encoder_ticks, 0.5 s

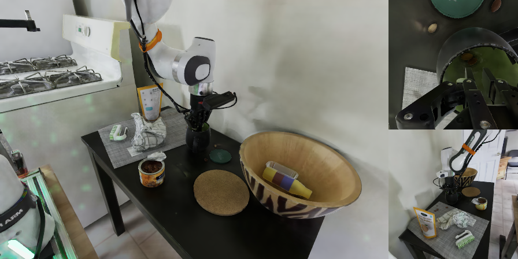R joints -19 27 20 -118 -13 143 -82, 593 16 84, 0 1 -100, -100 -2 0, 18. Camera 108 -441 503, 61 60 -53, 72 -69 4
1834,2352,2279,708,1896,3675,1121,18

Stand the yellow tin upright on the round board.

1774,2146,2329,570,1999,3619,1032,18
